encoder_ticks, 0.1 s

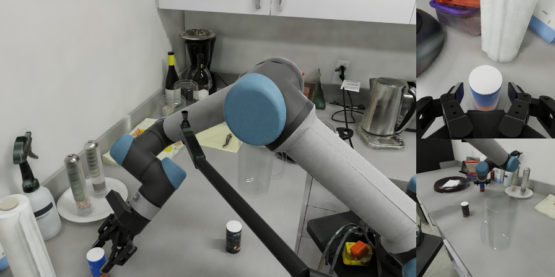R joints -187 -33 68 25 49 -227, 719 215 67, 46 61 -64, 79 -61 -1, 64. Camera 274 667 754, 28 -81 -51, -94 -33 0
-76,1668,2816,2328,2602,-535,64

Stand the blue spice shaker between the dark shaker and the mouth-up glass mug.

-68,1681,2802,2323,2606,-527,64
